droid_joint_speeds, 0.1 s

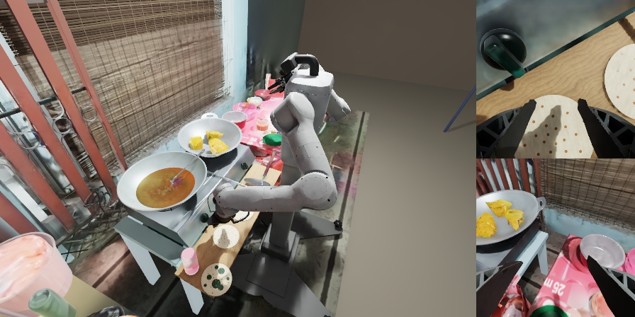R joints -130 -63 167 -129 15 49 82, 261 -404 580, 76 29 -58, 37 -93 1, 82. L joints 144 -45 -118 -108 -7 35 -45, 199 404 252, 26 -17 -95, -54 -84 1, 55. Camera -119 907 1103, 33 -71 -62, -91 -42 0

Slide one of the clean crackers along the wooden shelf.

[0.00, 0.00, 0.00, 0.00, 0.00, 0.00, 0.00, 0.00, -0.22, 0.00, 0.29, 0.11, 0.07, 0.03, 0.14, 0.40]
